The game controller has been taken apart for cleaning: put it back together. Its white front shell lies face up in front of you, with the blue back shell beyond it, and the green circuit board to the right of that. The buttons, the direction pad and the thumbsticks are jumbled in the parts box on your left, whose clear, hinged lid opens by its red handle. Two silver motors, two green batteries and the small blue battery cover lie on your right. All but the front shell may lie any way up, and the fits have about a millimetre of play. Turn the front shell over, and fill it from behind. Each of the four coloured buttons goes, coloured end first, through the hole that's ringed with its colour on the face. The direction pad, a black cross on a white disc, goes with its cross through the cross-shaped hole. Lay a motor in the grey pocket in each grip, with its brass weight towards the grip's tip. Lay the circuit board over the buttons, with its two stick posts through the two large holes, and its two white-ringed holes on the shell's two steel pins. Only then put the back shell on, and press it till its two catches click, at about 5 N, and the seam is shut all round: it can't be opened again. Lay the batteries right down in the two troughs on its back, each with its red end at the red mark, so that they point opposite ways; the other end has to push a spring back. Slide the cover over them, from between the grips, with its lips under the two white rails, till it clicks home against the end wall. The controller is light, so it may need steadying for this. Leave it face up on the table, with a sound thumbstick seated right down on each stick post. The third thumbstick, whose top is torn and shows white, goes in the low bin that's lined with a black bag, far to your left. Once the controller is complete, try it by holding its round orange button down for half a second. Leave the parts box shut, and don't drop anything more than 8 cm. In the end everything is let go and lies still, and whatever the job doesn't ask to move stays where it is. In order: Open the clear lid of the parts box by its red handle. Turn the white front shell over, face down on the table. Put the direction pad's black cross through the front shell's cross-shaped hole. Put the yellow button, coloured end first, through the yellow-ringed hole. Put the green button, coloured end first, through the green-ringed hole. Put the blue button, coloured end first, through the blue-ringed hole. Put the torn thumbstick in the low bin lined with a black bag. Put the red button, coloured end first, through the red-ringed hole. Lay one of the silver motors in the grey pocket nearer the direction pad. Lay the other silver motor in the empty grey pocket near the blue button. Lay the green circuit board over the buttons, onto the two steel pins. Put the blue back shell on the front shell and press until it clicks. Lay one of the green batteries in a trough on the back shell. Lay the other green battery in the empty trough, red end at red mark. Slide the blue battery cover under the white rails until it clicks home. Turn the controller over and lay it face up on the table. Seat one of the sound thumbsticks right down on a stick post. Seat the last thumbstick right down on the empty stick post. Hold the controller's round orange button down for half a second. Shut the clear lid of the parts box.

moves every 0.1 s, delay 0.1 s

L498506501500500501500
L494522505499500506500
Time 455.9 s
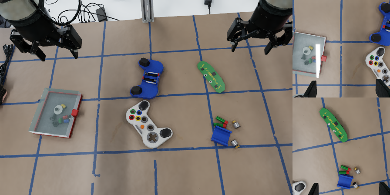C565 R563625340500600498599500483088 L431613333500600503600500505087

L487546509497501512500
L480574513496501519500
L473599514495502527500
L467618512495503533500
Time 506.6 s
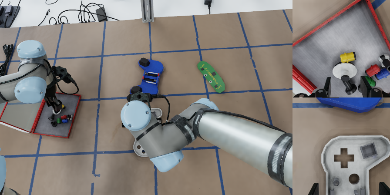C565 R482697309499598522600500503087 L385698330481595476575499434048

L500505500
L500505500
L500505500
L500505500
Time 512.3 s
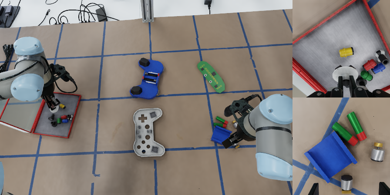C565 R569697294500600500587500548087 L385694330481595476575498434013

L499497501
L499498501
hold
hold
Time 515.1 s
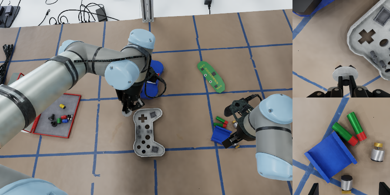C565 R569697294500600500587500549087 L466685320473590466574497433013

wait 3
L514510500499500502490
L541530496497501506490
L555541492496501509490
L549536492496501508490
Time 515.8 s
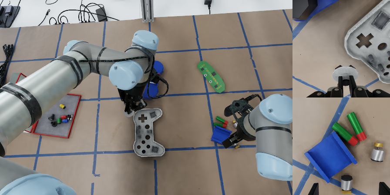C565 R569697294500600500587500549087 L469688320472589465574497432013

L535526493497501506490
L520515496498501504490
L509507498
L504503499
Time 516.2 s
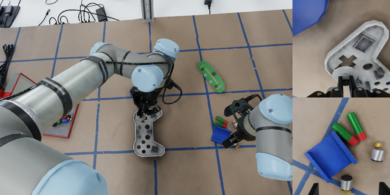C565 R569697294500600500587500549087 L479695319467587463573499432013

L502501499
hold
hold
hold
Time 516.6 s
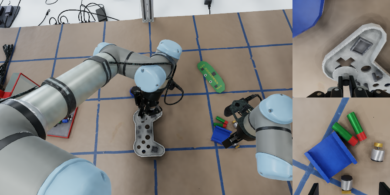C565 R569697294500600500587500549087 L480696318465586463573500432013

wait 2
L499502500
L500503500
L500505500
L501506500
L501506500
L501506499
L501506499
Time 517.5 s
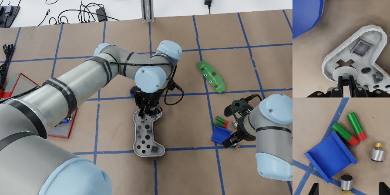C565 R569697294500600500587500549087 L480697318465586463573500432013

L501505499
L500505499
L500505499
L500505499
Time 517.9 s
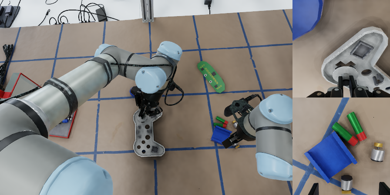C565 R569697294500600500587500549087 L480698318465586463573500432013

L500505499
L500505499
L500505499
L500505499
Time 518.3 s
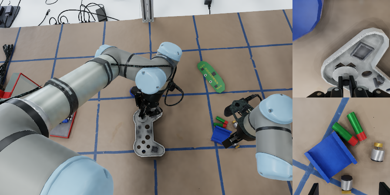C565 R569697294500600500587500549087 L480699318465586463573500432013

L500505499
L500505499
L500505499
L500504499
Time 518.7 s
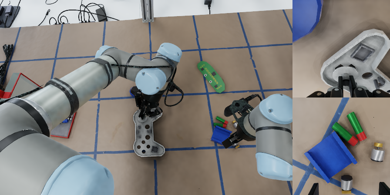C565 R569697294500600500587500549087 L480700318465586463573500432013

L500503500
L500502500
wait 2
L500502500
L500502500
L500503500
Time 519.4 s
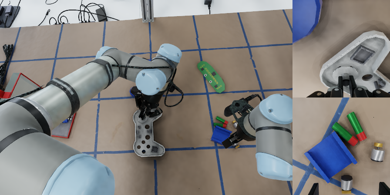C565 R569697294500600500587500549087 L480700318465586463573500432013

L500503500
hold
hold
hold
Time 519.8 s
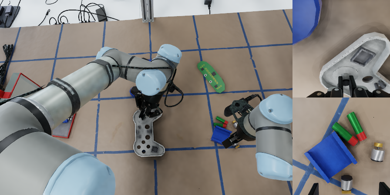C565 R569697294500600500587500549087 L480701318466586463573500432013

hold
L500500499501500500514
L500500499501500500507
L500494500501500500507
L500487500500500500507
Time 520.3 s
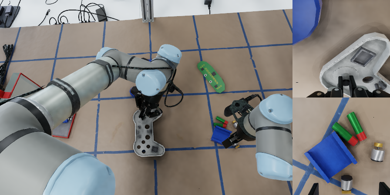C565 R569697294500600500587500549087 L480701318466586463573500432016

L500481500
L501475500
L501476501
L501479501507495501500
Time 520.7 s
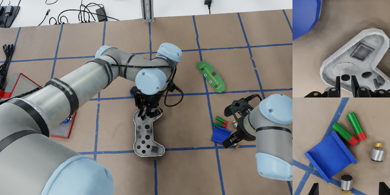C565 R569697294500600500587500549087 L480699318465586463573500432020

L501482502513489502500
L501485502519484503500
L500487501522481504500
L500487501524479504500
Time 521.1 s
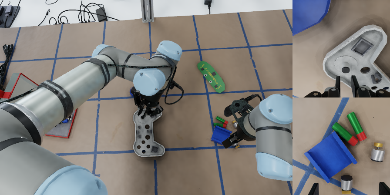C565 R569697294500600500587500549087 L480695318467589468578506437020

L500488501525478504500
L500488501526478505500
L500488502526478505500
L500488502526478505500
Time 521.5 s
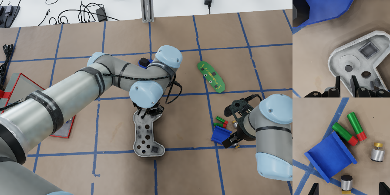C565 R569697294500600500587500549087 L480693319468593480587521455020

L500488502526478505500
L500488501526478504500
L500487501526478504500
L500487501526478504500
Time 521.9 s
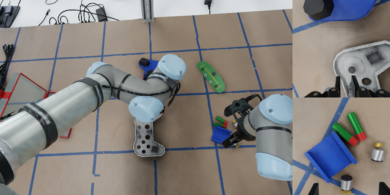C565 R569697294500600500587500549087 L480691319466594494592532478020

L500487501526477504500
L500490501520483503500
L500492501514488502500
L500494501508493501500
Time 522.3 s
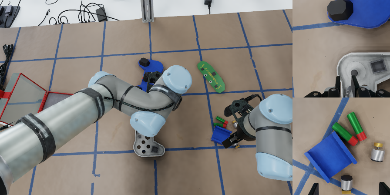C565 R569697294500600500587500549087 L480688319462592507593538501020

L500495500504497501500
L500496500
L500496500
L500497500
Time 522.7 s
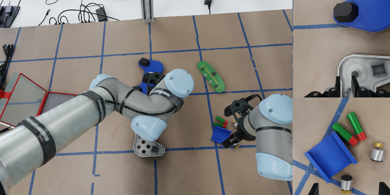C565 R569697294500600500587500549087 L480688319461592509592538507020

L500498500
hold
hold
hold
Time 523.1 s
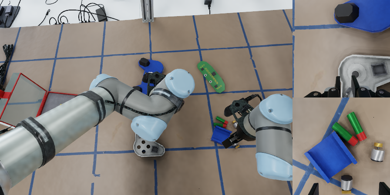C565 R569697294500600500587500549087 L480687319461591510592539507020

hold
L499501502500499500500
L494504507502498499500
L485509514505495499500
L474514523508492498500
L461520530512489498500
L449524536515486498500
L437526540518484498500
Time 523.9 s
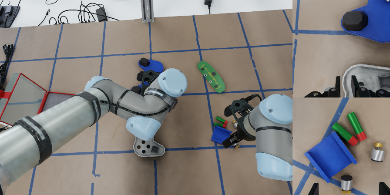C565 R569697294500600500587500549087 L475689324462591513592537514020

L426527541520481499500
L415526540522479499500
L407523536523477499500
L400520530525476500500
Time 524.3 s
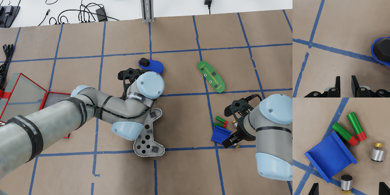C565 R569697294500600500587500549087 L458695334460589522589531533020

L395515522525475500500
L393511513526474501500
L394506504525474501500
L397502496525475502500
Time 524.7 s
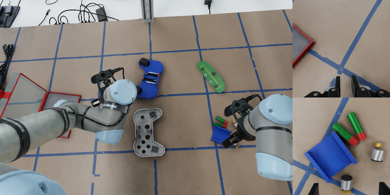C565 R569697294500600500587500549087 L434699340455583532580522556020

L403498489523476502500
L410495483522478503500
L420493480519480503500
L432492479517482503500
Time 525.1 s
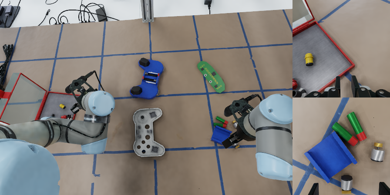C565 R569697294500600500587500549087 L411699339446575538566510574020

L446493480513485502500
L461494484510489501500
L475497489506493501500
L485499493503496500500
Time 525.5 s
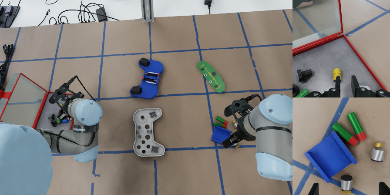C565 R569697294500600500587500549087 L397696334440569540556502583020

L492500496
L496501497
L498501498
L499501499
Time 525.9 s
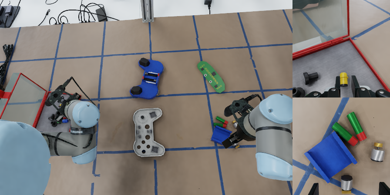C565 R569697294500600500587500549087 L394696333439569539554500584020

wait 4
L499503500
L498505501
L497507501
L498507501500499501500
L498507502
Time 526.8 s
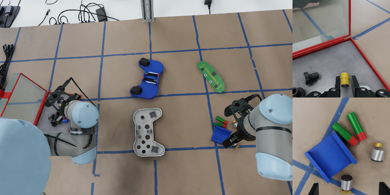C565 R569697294500600500587500549087 L394697333439569539554500584020

L498507502
L498506502
L498506502
L498506502
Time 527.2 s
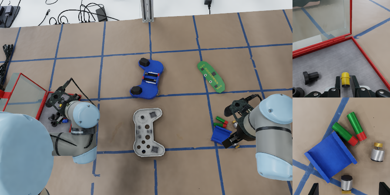C565 R569697294500600500587500549087 L393699333438568539553500585020

L498505502
L498505502
L498505502
L498504502
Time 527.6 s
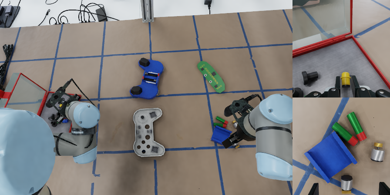C565 R569697294500600500587500549087 L393700334438568539553500585020

L499504502
L499504502
L499504502
L499504502
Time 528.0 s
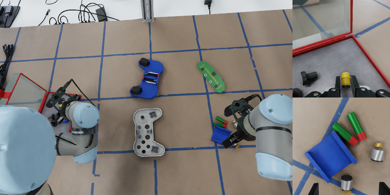C565 R569697294500600500587500549087 L392701334438568539553500585020

L499504502
L499504502
L499504502
L499504501
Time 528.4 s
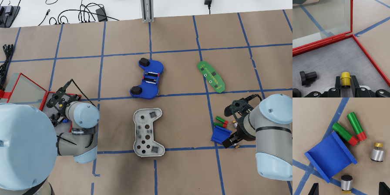C565 R569697294500600500587500549087 L392702334438568539553500585020

L499503501
L499502501
hold
hold
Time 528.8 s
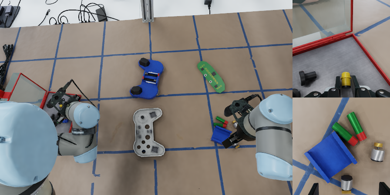C565 R569697294500600500587500549087 L392702334438568539553500585020

hold
hold
L500500500500500500479
L500500500500500500479
L500500500500500500479
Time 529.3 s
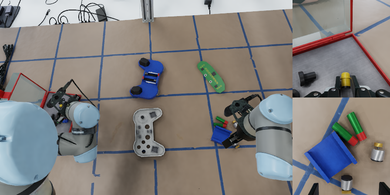C565 R569697294500600500587500549087 L392703334438568539553500585020

hold
L500500500500500500487
L500500500500500500487
R503493508500503500500 L500500500500500500487
R510475529500511500500
R520449555500521500500
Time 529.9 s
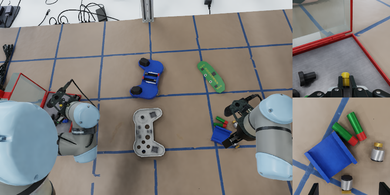C565 R570697294500600500588500548087 L392703334438568539553500585013

R530420577500531500500
R536399586500538500500
R530416568500531500500
R528415559500529500500
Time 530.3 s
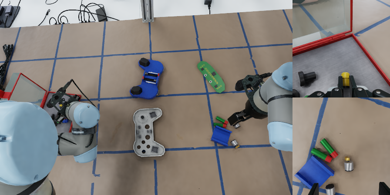C565 R576681310500600500596500527087 L392703334438568539553500585013

R522431543500523500500
R515451529500516500500
R510469518500510500500
R505483510500506500500
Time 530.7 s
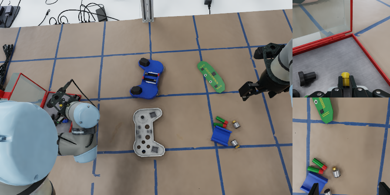C565 R581664322500600500600500507087 L392703334438568539553500585013

R503492505500503500500
R501496502
R501498501
hold
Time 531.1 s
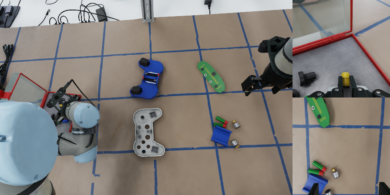C565 R582661324500600500600500504087 L392703334438568539553500585013

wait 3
L500494500
L500488500
L500482500
L500477500
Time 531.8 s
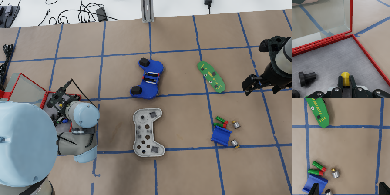C565 R582660324500600500600500503087 L392702335438568539553500585013

L500478500
L500483499
L500488499
L500493499
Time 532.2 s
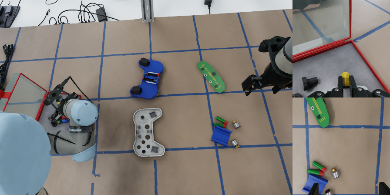C565 R582660324500600500600500504087 L392697335438568539553500585013

L500496499
L500498500
hold
hold
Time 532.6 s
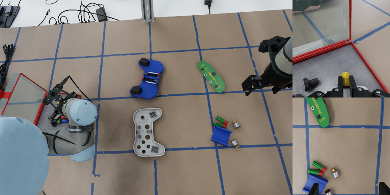C565 R582660324500600500600500504087 L392696335438568539553500585013

hold
L502500500499501500490
L505501502498502500490
L512502504495505500490
L520504507491508500490
L529505510488511501490
L537505511484514501490
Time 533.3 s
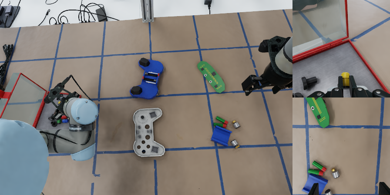C565 R582660324500600500600500504087 L394696335439570538556504583013

L546505512481517502490
L553504511478520502490
L560503509475523503490
L566501505473525504490
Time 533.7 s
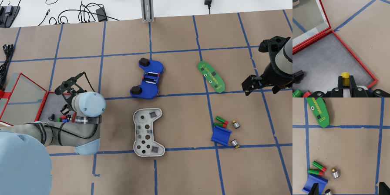C565 R582660324500600500600500504087 L404698338443575535566516573013

L571497500471527504490
L574493494469528504490
L576489488468530505490
L577484482467530505490
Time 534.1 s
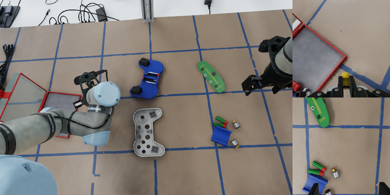C565 R582660324500600500600500504087 L420697338448581528579534551013

L577479475466531506490
L575474468466531506490
L572469462466531506490
L568465456467531506490
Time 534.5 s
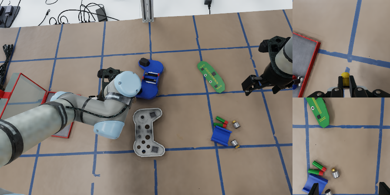C565 R582660324500600500600500504087 L438693333450585517586547518013

L563461452468530506490
L558458448469528506490
L552457447470527506490
L546456446472525506490
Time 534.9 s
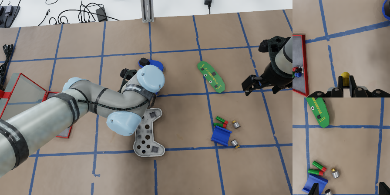C565 R582660324500600500600500504087 L454684322449586507584552482013

L539456448474523506490
L533458451477520505490
L527461455480518504490
L521466461483515504490
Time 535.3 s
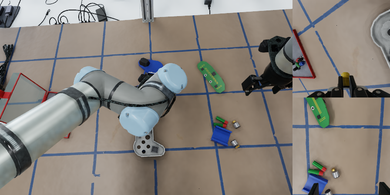C565 R582660324500600500600500504087 L464674310445584498575548455013

L516472468487512503490
L512480477490508502490
L508487485494505501490
L505492492496503501490
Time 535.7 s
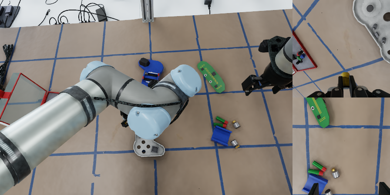C565 R582660324500600500600500504087 L468667302443582494569544442013

L503496496
L502498499
L502499500
hold
